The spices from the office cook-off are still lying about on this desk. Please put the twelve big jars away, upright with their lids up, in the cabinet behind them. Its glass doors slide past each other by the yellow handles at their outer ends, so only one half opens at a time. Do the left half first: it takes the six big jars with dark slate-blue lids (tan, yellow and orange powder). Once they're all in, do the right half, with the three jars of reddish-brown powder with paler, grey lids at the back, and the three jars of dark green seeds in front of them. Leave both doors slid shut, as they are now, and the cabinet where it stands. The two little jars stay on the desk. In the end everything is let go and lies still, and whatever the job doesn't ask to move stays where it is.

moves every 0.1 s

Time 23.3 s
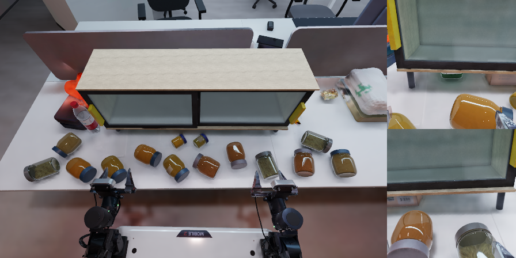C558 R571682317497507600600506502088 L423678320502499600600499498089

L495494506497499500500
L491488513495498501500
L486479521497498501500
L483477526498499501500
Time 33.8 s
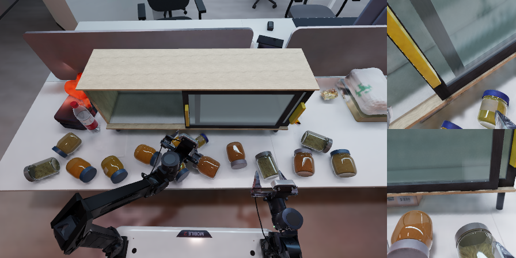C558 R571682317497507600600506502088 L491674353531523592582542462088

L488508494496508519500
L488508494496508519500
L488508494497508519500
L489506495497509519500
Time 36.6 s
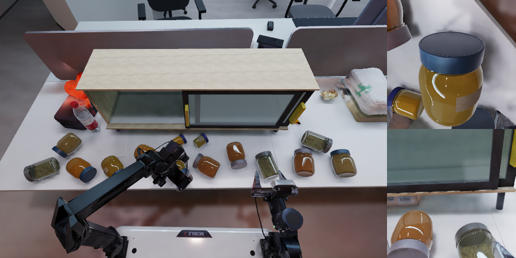C558 R571682317497507600600506502088 L478694326513595529428529437088

L490501503501501506500
L492501505501500505500
L492500506502499504500
L493500506502498503500
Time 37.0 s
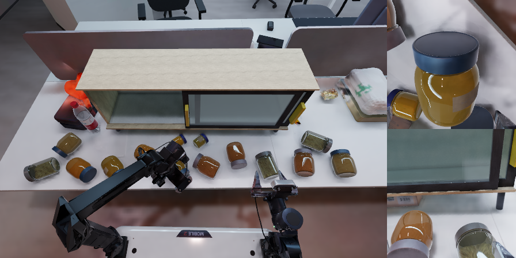C558 R571682317497507600600506502088 L477695325511595528426527438088

L493499506502498503500
L493499505502498502500
L494500504
L496500503
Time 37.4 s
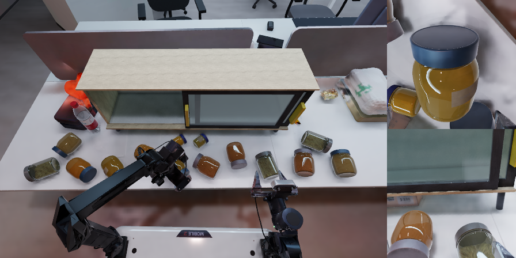C558 R571682317497507600600506502088 L476695326509595530426527438088

L498500501
hold
hold
hold
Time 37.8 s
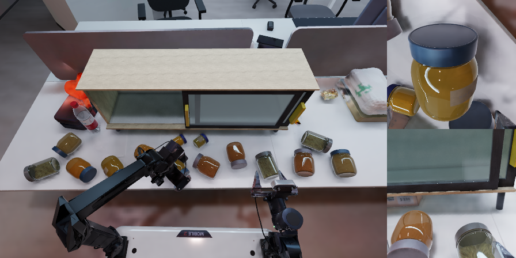C558 R571682317497507600600506502088 L475695326509595530427527438088

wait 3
L502512505
L504525510
L506533512
L506533512
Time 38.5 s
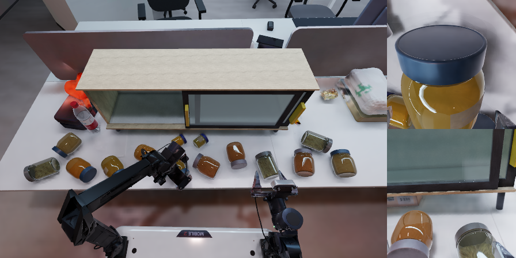C558 R571682317497507600600506502088 L476702329508595530427526437088

L506530511
L505527510
L504522508
L503517507
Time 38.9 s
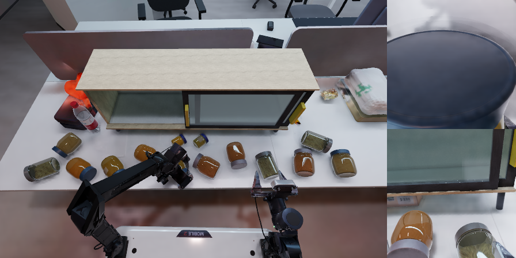C558 R571682317497507600600506502088 L477713333508595531427527437088

L503511504500500500476
L503507501500500500476
L502503500499500500479
L502501499499500500479
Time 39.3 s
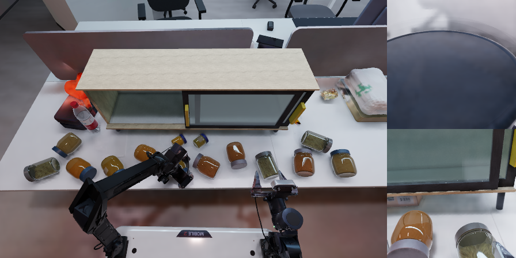C558 R571682317497507600600506502088 L477714334508595531427527437086

L502494499499500500479
L502486499
L498466503499494495490
L495447510500487489490
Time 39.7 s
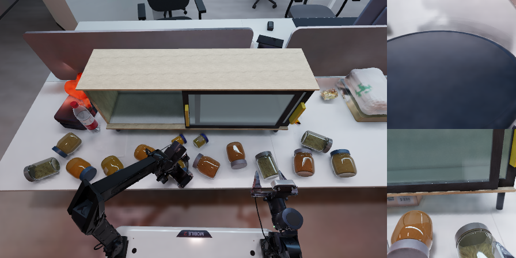C558 R571682317497507600600506502088 L476708333509596528430526434086

L496451516501482486490
L499466518501481485490
L502479515500482485490
L505479516501483483490
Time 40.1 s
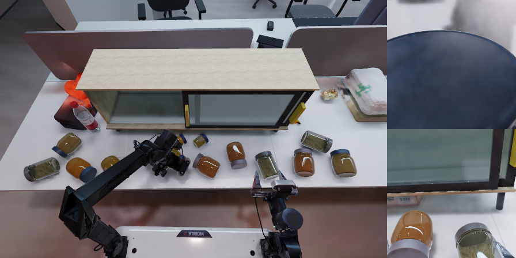C558 R571682317497507600600506502088 L474698339516594531452535419086

L506477520504483482490
L507477522506483481490
L507478522506484480490
L506480520506485480490
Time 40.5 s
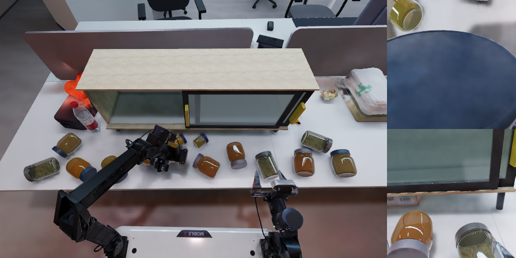C558 R571682317497507600600506502088 L473693345526588538478544413086

L506480520506485479490
L506479520507486479490
L506478520508487478490
L506477520509487477490
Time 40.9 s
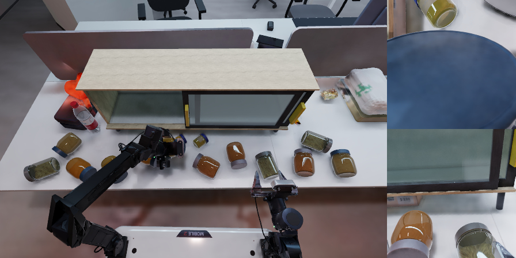C558 R571682317497507600600506502088 L472691350536580548505550413086

L505475520509488477490
L505474521509489476490
L504472521509490476490
L503471520510490476490
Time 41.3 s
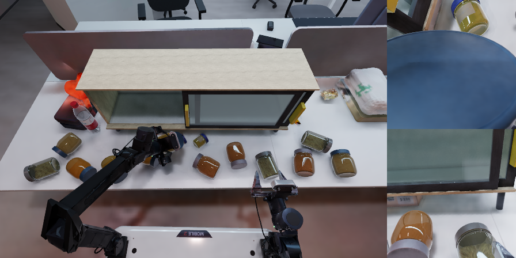C558 R571682317497507600600506502088 L471688355544568558531550419086

L502470519511491475490
L501468519511491475490
L500466520511492474490
L498464521511492474490
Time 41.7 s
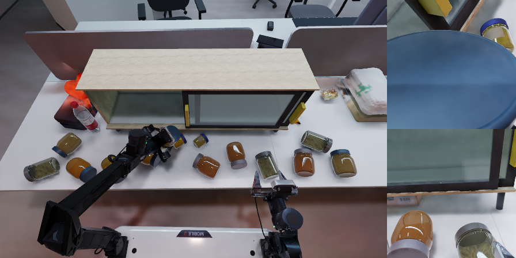C558 R571682317497507600600506502088 L468685360551552569554543427086

L498463521511493474490
L497462521511493475490
L496463525511494475490
L494465529510493475490
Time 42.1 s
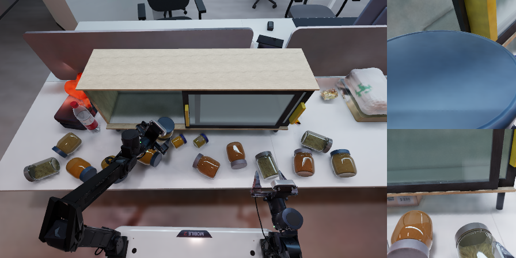C558 R571682317497507600600506502088 L465680365553536576570531436086

L494467534508493477490
L495466538508494480490
L498467541508495484490
L500468542508496486490
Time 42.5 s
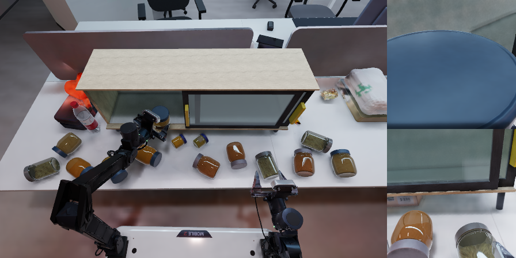C558 R571682317497507600600506502088 L462677380551524583583513446086

L500471541507495488490
L501474541506495490490
L501476542506495492490
L502478540505496493490
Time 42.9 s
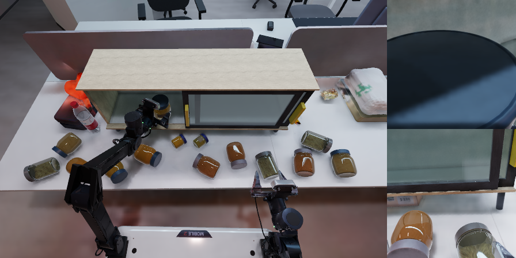C558 R571682317497507600600506502088 L462676396547521586587505452086

L503482540504496495490
L505484540504497496490
L506484539505497496490
L508485536505497496490
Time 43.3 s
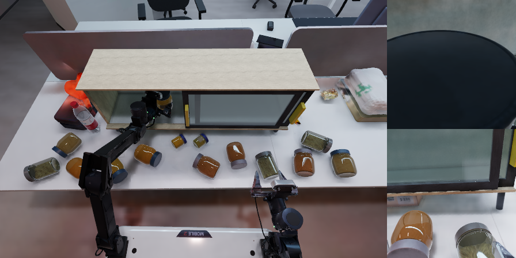C558 R571682317497507600600506502088 L462679410542523588590501456086

L510484531506498497490
L510483524507500497490
L510481519507500498490
L509480517508500498490
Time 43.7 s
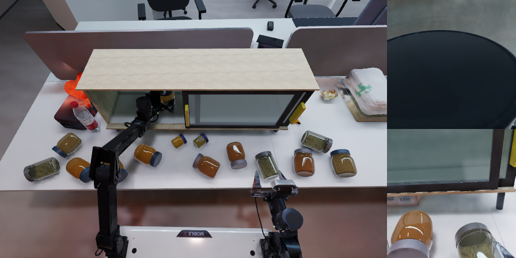C558 R571682317497507600600506502088 L465682418541524588591500458086

L510478515508501498490
L509478512508501498490
L507477510508501498490
L507476510508501497490
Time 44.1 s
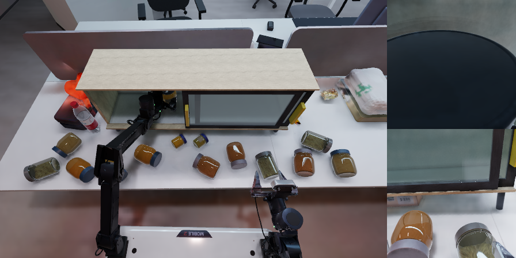C558 R571682317497507600600506502088 L467683422541524588591500458086

L506476510508501497490
L507477509508501498490
L507477509508501498490
L506476507508501498490
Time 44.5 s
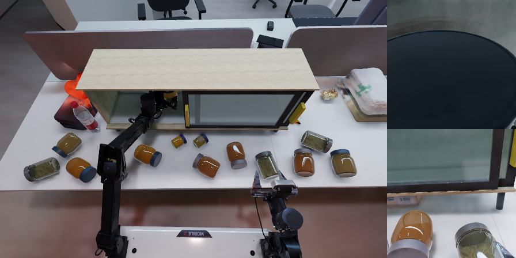C558 R571682317497507600600506502088 L467684424541524588591500458086

L505476504508500498490
L504475503508500498490
L504475503508501498490
L504475502508501498490
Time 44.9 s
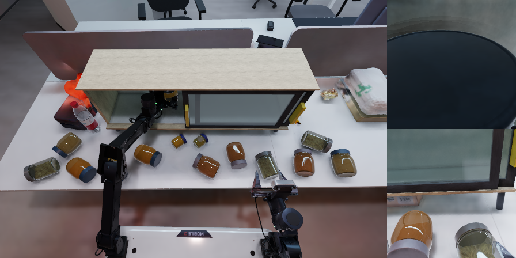C558 R571682317497507600600506502088 L468684425541524588591500458086

L504475503508501498490
L503477502507501498490
L502483501505501498490
L501491500
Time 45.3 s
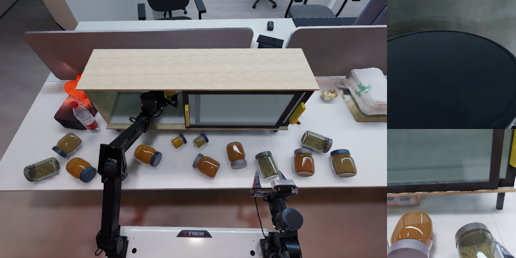C558 R571682317497507600600506502088 L469680425542519589590501457086

L501494500
L500494500
L500496500
L500497500
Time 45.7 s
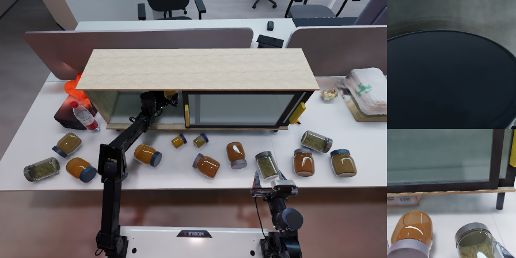C558 R571682317497507600600506502088 L469679426542518589590501457086

L500497500
L500498500
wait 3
L500507500
L500515501
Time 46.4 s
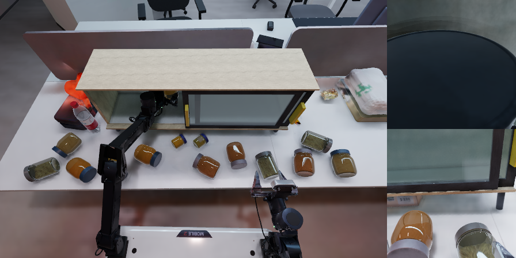C558 R571682317497507600600506502088 L469678426542516589590501457086

L500519501500500500504
L500524501
L500524500497500501514
L500520500497499501500
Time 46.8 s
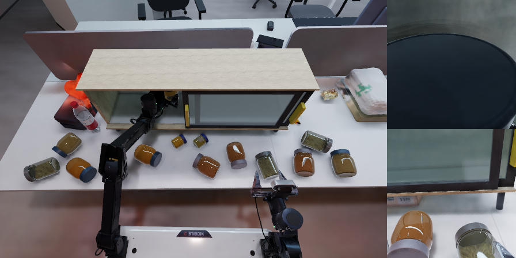C558 R571682317497507600600506502088 L469681426543515589590501457087

L498514497
L496520492495500502500
R508498502494502499500 L492526483492500502500
R516496504487504498500 L488528477491500502500
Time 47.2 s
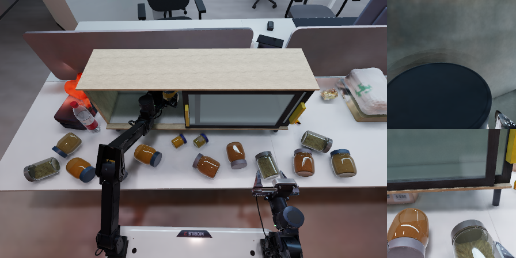C558 R574682318501512599600505499088 L468676422543510590590502457088

R518495505486504498500 L485526471491501505500
R517499506486503498500 L483525467491502507500
R517501505486502498500 L482525465491503509500
R522500507485502498500 L485529466490506514500
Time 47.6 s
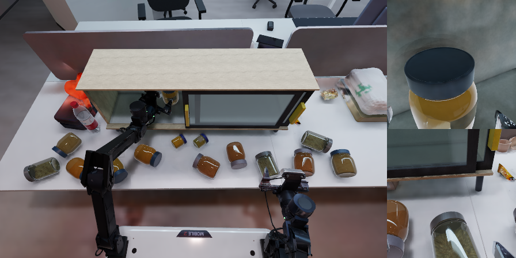C558 R582681320508531595600502491088 L462674410545513588588508454088

R528501508483503497500 L487533466489508519500
R530503508483502497500 L489538466487510522500
R530503508483501498500 L490541467486511522500
R530504507484501498500 L491542467486511522500
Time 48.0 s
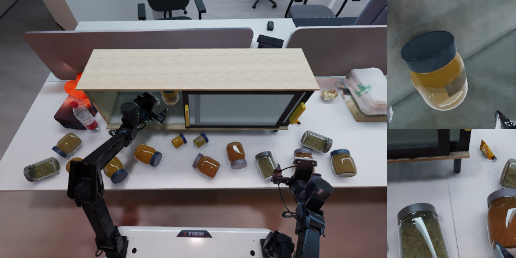C558 R595682323514551585599497485088 L458674399551527582578526443088

R530504507485501498500 L491543467486511522500
R530504506485500499500 L490542466486511522500
R530504506486500499500 L490541465486512522500
R530505506487499499500 L490541464486512522500
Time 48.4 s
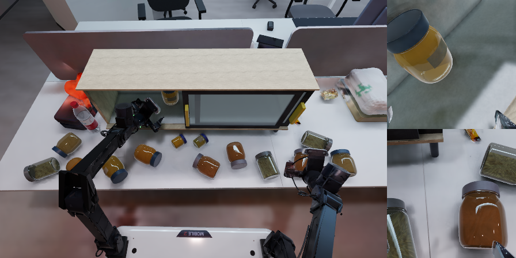C558 R609683326517566573598493484088 L456676389552543574561541432088

R530506505486499500500 L490540463486512522500
R531505505486499500500 L489537463486512522500
R531505504487500500500 L489536462486512522500
R531506503487500499500 L488536462486512521500
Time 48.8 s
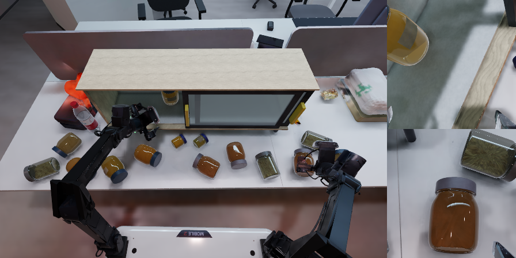C558 R622685329518578560598490484088 L453679379549559564538551423088

R531506503487500499500 L487536461486512521500
R531506502487500500500 L487534460486513521500
R531506502487500500500 L487533460486513521500
R531507502487500500500 L486532460485513521500
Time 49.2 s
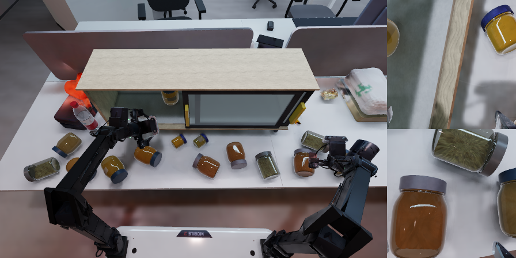C558 R635687331519586547598486485088 L449682370542573554513554417088

R531507501487500500500 L487532459485513521500
R531507500487500500500 L487532457485513521500
R531506500487500500500 L487532457485513521500
R530507500487500500500 L486533457484514521500
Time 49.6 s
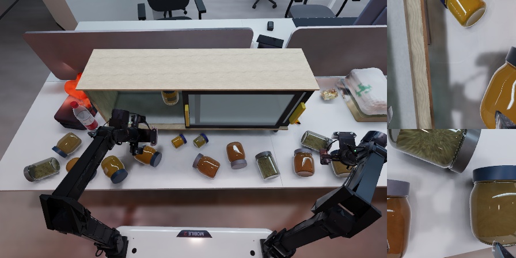C558 R648689333520591535598483487088 L446684362532582547491552415088

R530507500487500500500 L486534456483514521500
R516505498491500501500 L489530465485509514500
R513504496492500501500 L490528467486508513500
R516502498492500501500 L489527467486508514500
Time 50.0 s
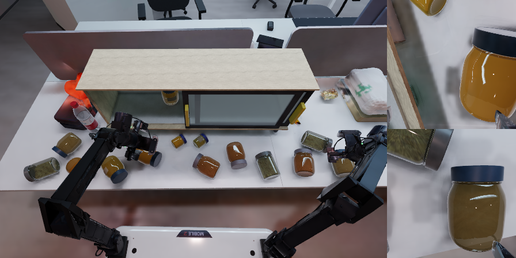C558 R658691335522595523597481488088 L443687354520590539470544415088

R518504498492500500500 L489527465485508514500
R508504496494500501500 L491525471486505510500
R505502497495500501500 L492524475486503507500
R507501498496500500500 L494523477487503506500
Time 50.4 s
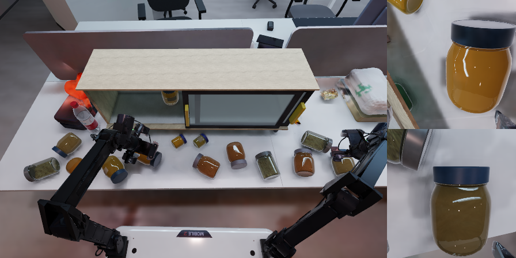C558 R664692335523596517597479489088 L441689351515592536461539416088

R507502497496500500500 L494522477487502505500
R506502496496500500500 L494522477487502505500
R505501497496499500500 L494522477487502505500
R504501498497499501500 L494522477488502505500
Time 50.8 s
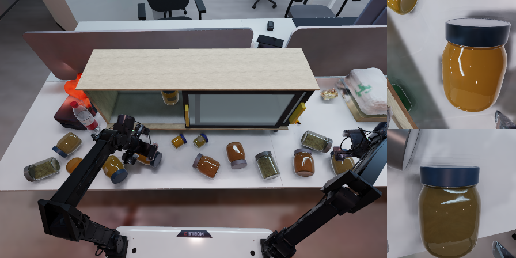C558 R667693335524596513597477490088 L441689350513593535459537417088

R504502497497500501500 L494521477488501505500
R504502497497500501500 L495521479488501505500
R501500497 L495521480488501504500
R498500497 L495521480487501503500
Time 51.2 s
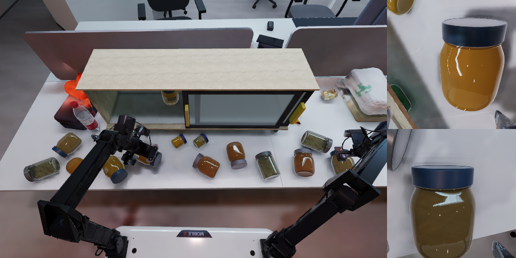C558 R669694335524596512597477490088 L441689349512593535458537417088

R497499497 L495521480488501503500
R497499497 L495521480488501503500
R497499497 L496516484490500503500
R497499497 L497509490494500502500
